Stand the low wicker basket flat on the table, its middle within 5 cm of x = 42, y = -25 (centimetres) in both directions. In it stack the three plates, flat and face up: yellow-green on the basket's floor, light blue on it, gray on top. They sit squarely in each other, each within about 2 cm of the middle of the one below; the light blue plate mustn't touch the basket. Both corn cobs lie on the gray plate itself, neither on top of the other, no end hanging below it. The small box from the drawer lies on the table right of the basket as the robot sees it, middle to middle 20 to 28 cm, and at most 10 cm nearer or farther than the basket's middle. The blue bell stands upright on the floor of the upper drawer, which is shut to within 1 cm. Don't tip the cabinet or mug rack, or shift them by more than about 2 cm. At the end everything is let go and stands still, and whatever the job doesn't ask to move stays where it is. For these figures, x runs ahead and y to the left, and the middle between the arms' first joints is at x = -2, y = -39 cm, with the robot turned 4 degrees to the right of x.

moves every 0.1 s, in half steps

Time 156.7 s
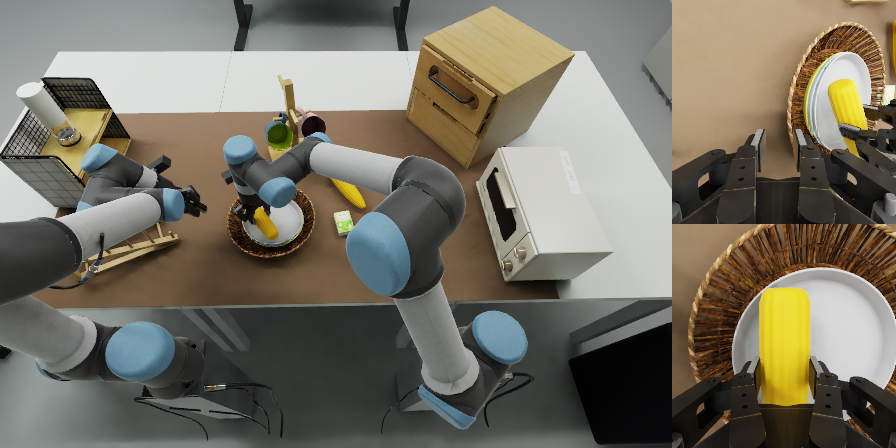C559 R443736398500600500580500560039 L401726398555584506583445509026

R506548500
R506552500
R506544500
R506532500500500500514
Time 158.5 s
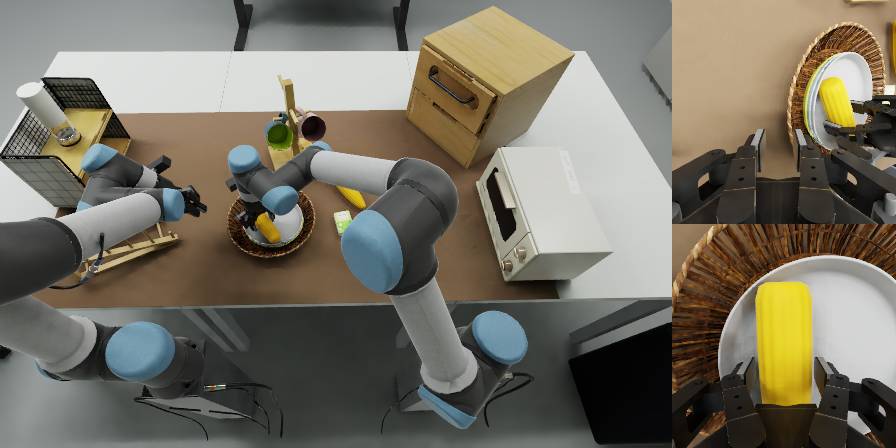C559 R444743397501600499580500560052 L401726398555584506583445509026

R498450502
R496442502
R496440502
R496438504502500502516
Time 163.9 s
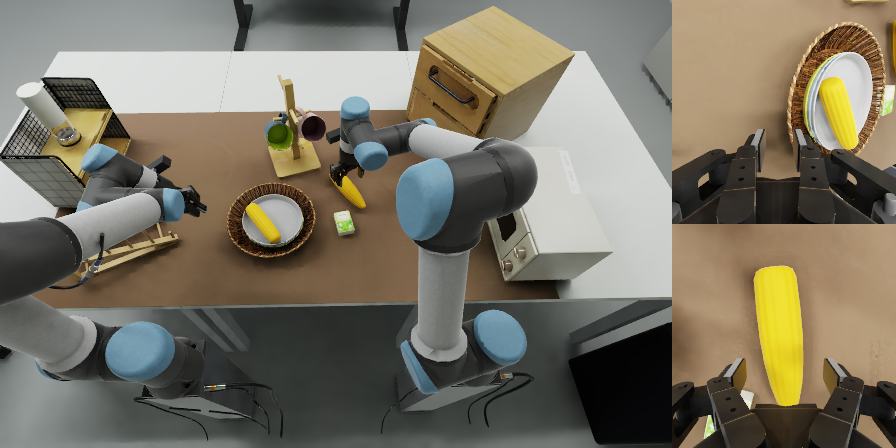C559 R512737436500600500587500549068 L401726398555584506583445509026

R502504504
hold
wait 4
R492508500500488500500
R484514504500476500500
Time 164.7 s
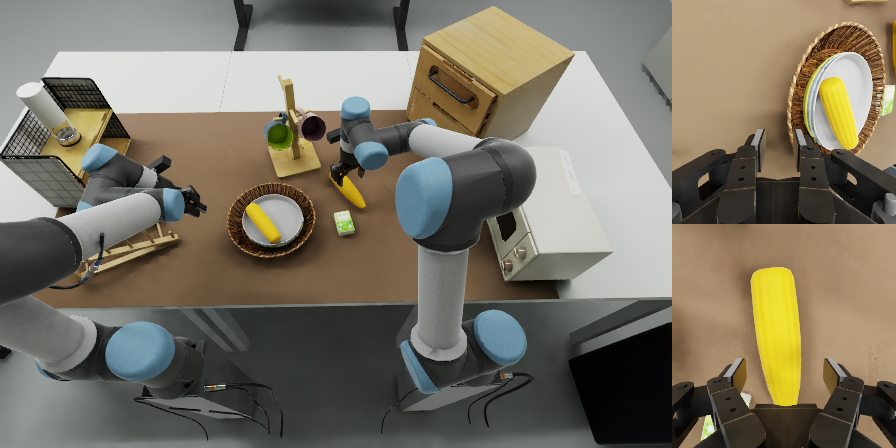C559 R512738436500600499587500550068 L401726398555584506583445509026

R484526504500478500500
R486536502500482500500
R490542500500488500500
R494548500500494500500
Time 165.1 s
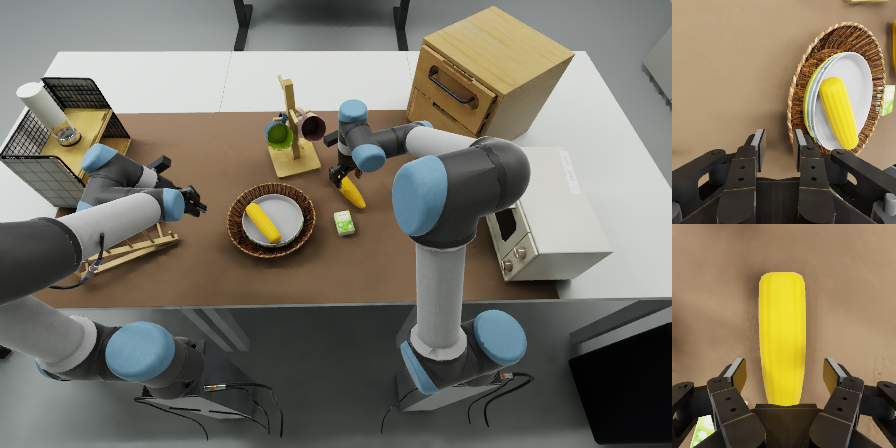C559 R511741437500600500583500556068 L401726398555584506583445509026

R496550498
R498552496
R498554494
R498552494
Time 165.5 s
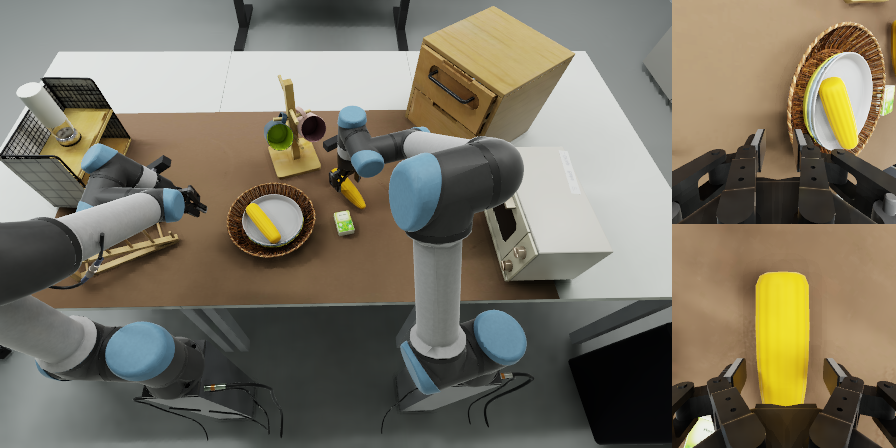C559 R511747438500600500582500557068 L401726398555584506583445509026

R500536492500498500460
R500522492500498500460
R500510492500498500460
R500506492
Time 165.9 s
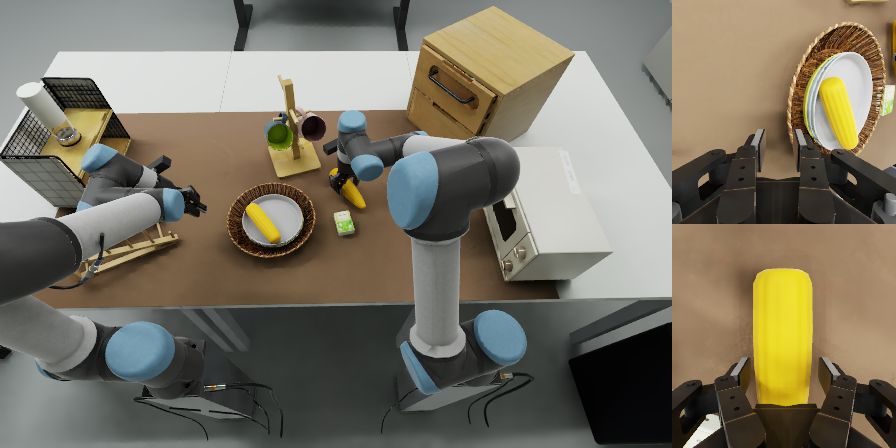C559 R511750437500600500582500557053 L401726398555584506583445509026

R500504494498500500460
R498504494498500500460
R498492494498500500460
R500480494498500500460
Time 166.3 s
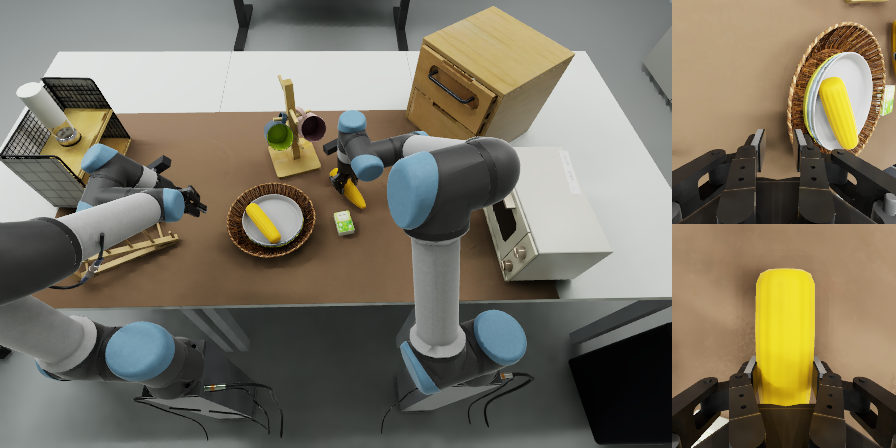C559 R511750437500600500582500557043 L401726398555584506583445509026

R500468494498500500460
R498458494
R498450496
R498446498
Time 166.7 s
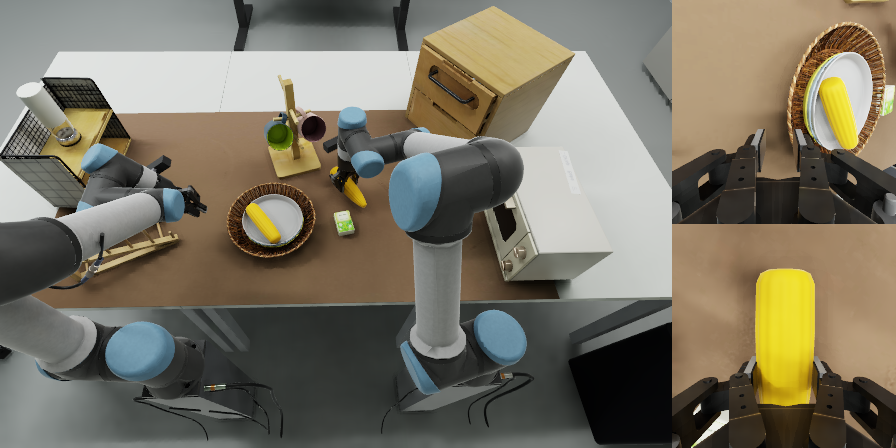C559 R511746437500600499582500557043 L401726398555584506583445509026

R498448498
R498448500
R498446500
R498446500
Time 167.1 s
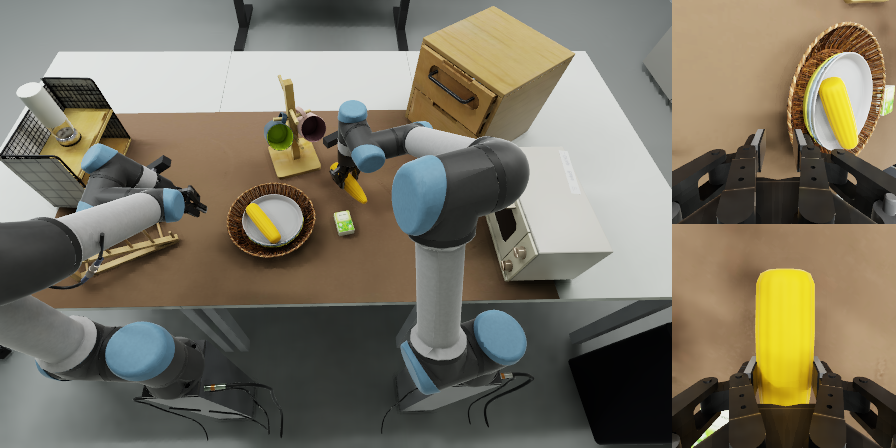C559 R511741437500600499582501557043 L401726398555584506583445509026

R498444500
R498442498
R498442498
R498446498
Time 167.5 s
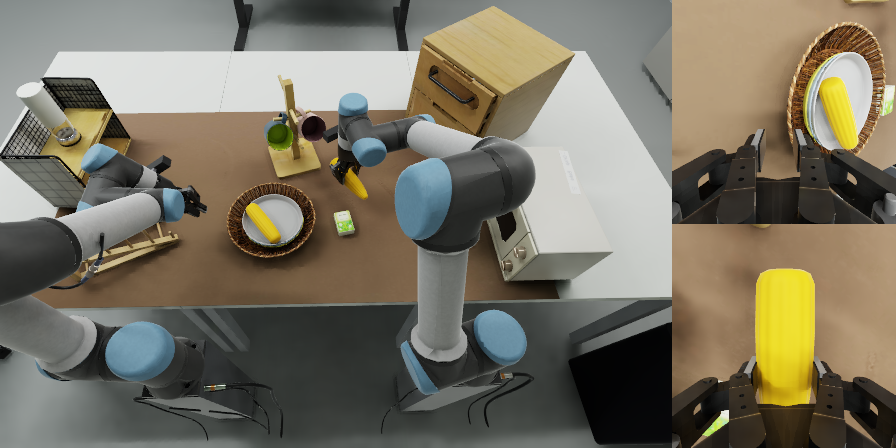C559 R511735437500600499582501557043 L401726398555584506583445509026

R500450490
R500456480502498500490
R502458472502496500490
R502460466
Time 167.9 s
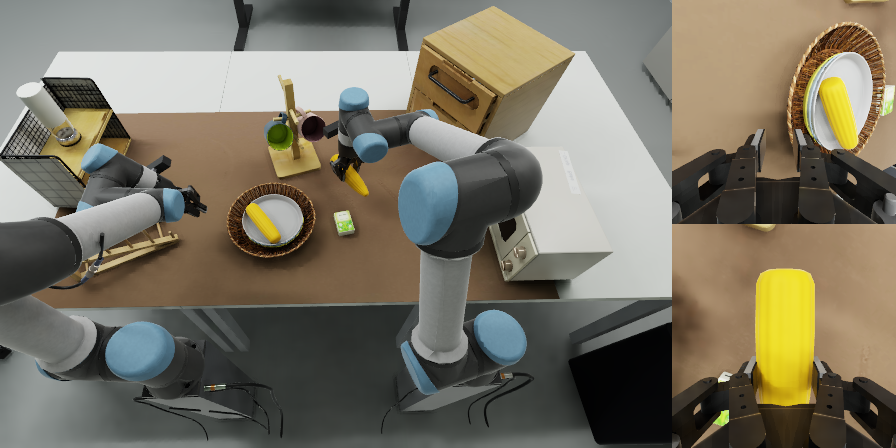C559 R511730435500600499582500557043 L401726398555584506583445509026

R502466464500494500490
R502468462500494500490
R503470460500494500490
R505470458500494500490
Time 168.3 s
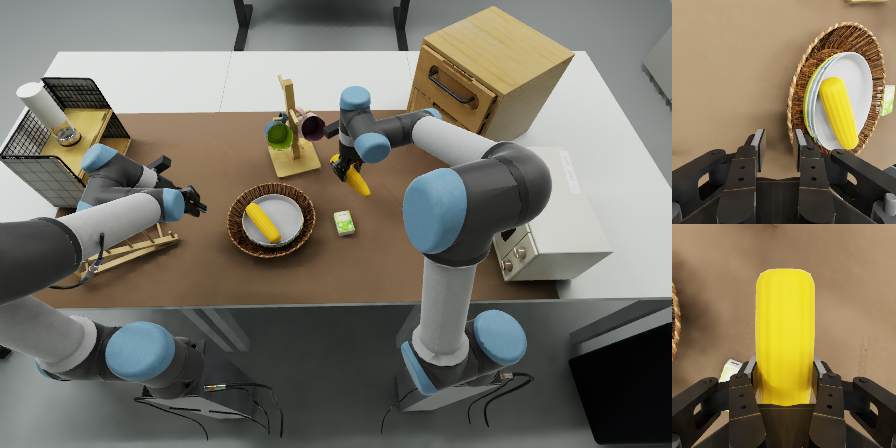C559 R512726432500600500581500559043 L401726398555584506583445509026

R505468456500492500490
R505472460500494500490
R502478468
R500486478
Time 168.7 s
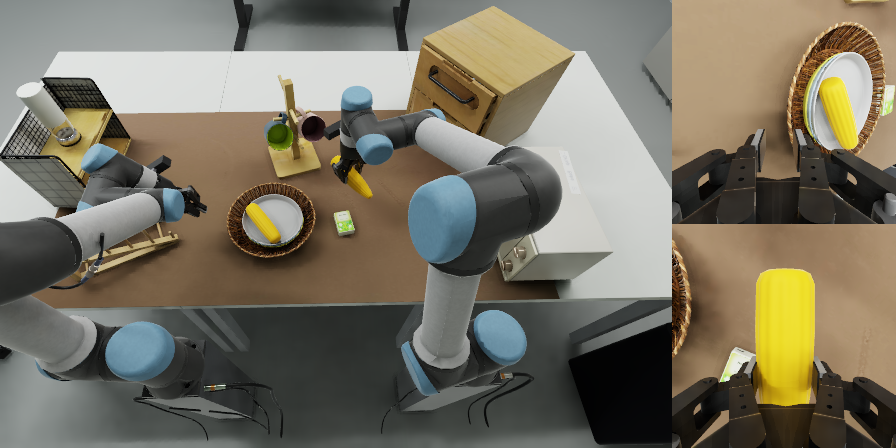C559 R512723428500600500579500561043 L401726398555584506583445509026

R500492484
R500494490
R500496492
R498498492
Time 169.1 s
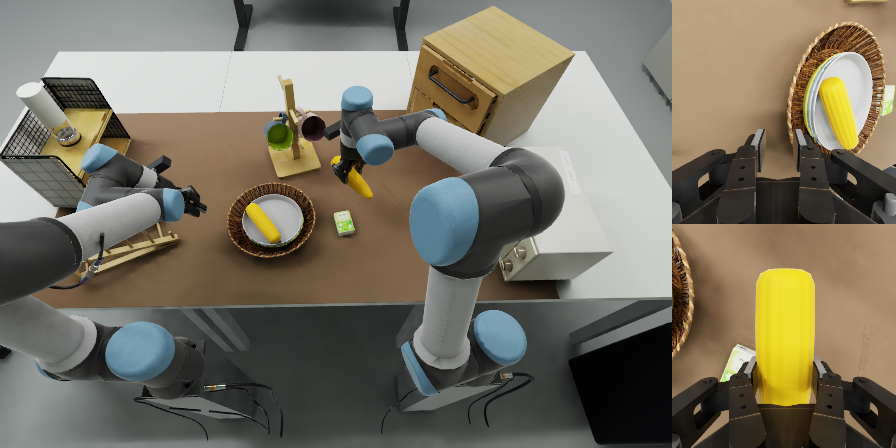C559 R512722427500600500579500561043 L401726398555584506583445509026

R498498494
R498500494
hold
hold
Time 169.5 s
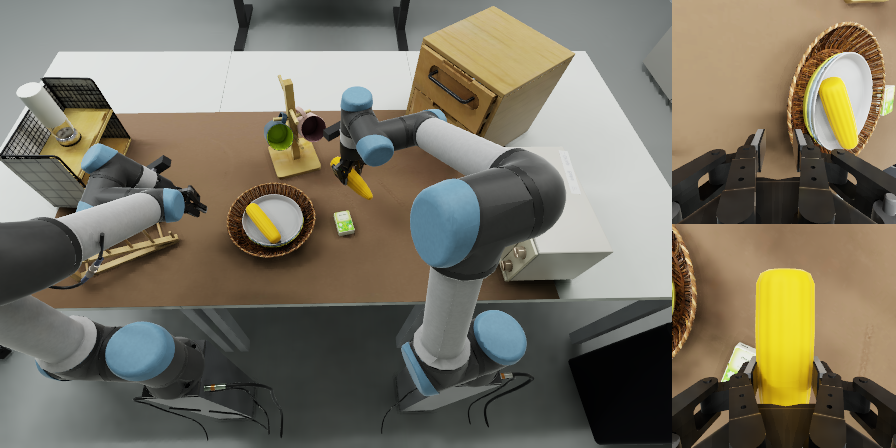C559 R512722426500600500579500561043 L401726398555584506583445509026

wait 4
R468502498
R386508481
R281518447
R295518449
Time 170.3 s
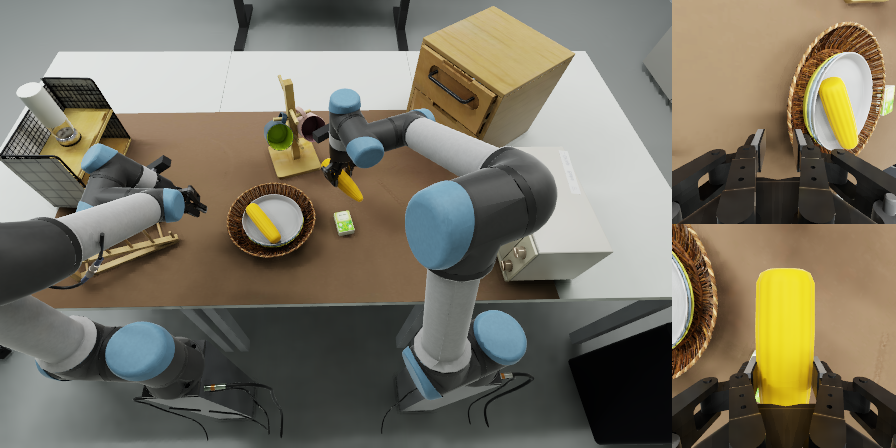C559 R501723424500600500579500562043 L401726398555584506583445509026

R229528410
R293524425
R267530397
R297528399
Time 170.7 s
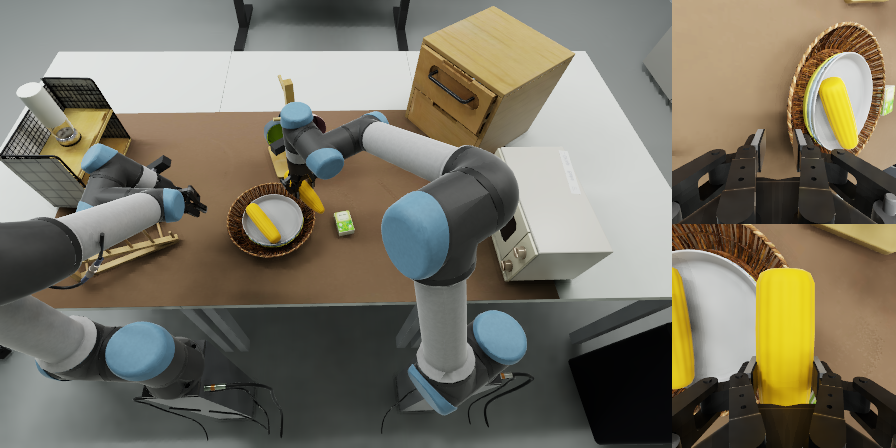C559 R473725414500600500579500562043 L401726398555584506583445509026

R347522420
R399516445
R442510469
R472508486
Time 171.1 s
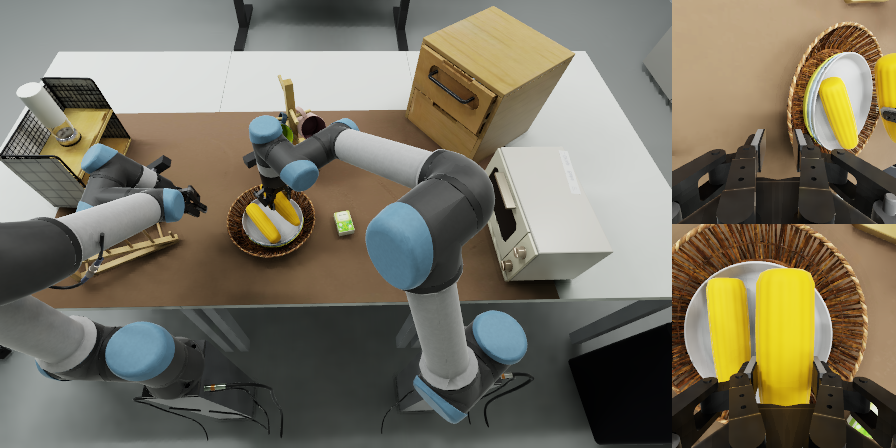C559 R458727406500600500579500562043 L401726398555584506583445509026

R488504496
hold
R506500506
R510500508
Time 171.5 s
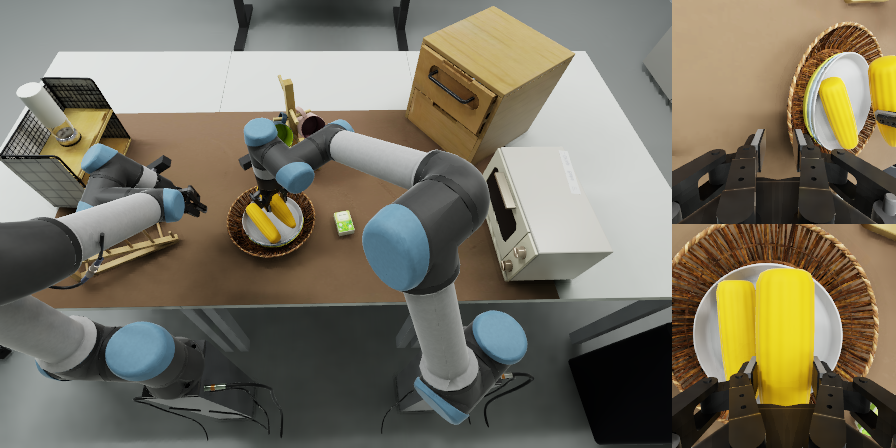C559 R456728405500600500579500561043 L401726398555584506583445509026

R510498506
R510498506
R508498504
R506498502
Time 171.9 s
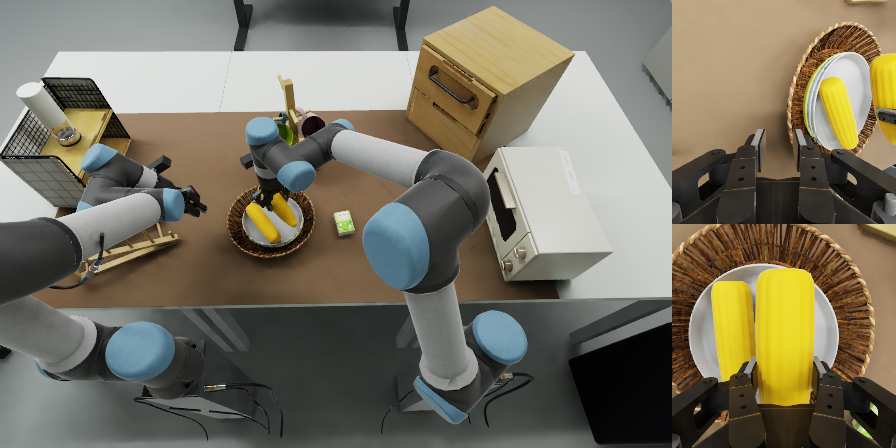C559 R457728406500600500579500561043 L401726398555584506583445509026

hold
hold
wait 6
R498514498
R498526500
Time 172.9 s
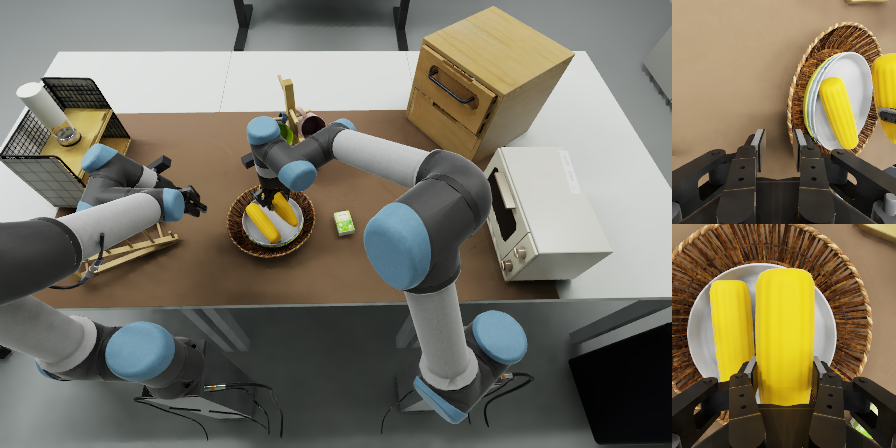C559 R457728406500600500579500561043 L401726398555584506583445509026

R498536500
R498546500
R498554498
R500556498
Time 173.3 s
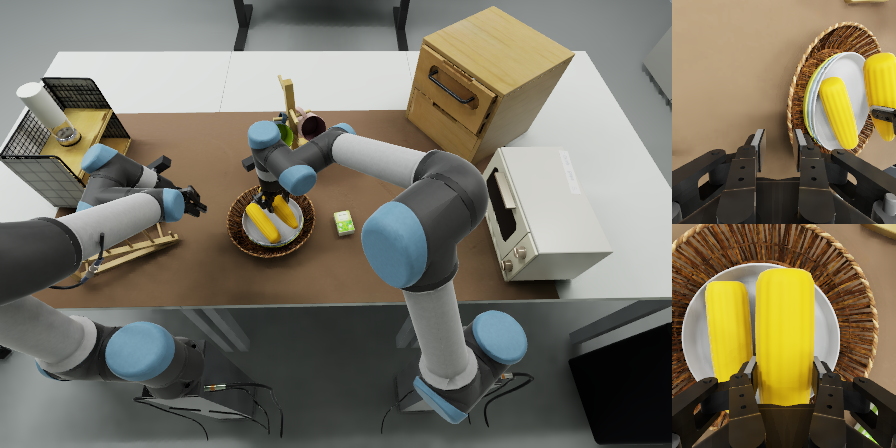C559 R457732406500600500579500561043 L401726398555584506583445509026

R500558498
R500560498
R500550498
R500538498498498498514
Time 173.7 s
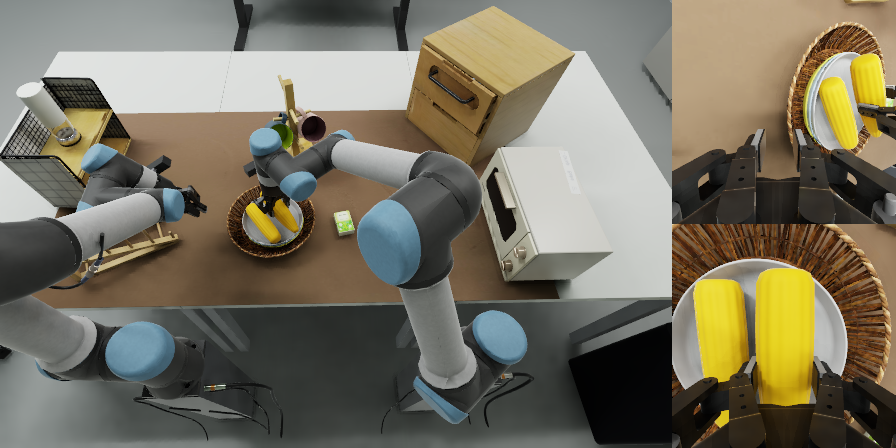C559 R457737406500600500579500561043 L401726398555584506583445509026

R500526498498498498513
R500518498498498498513
R500514498498498500513
R500510498500500500513
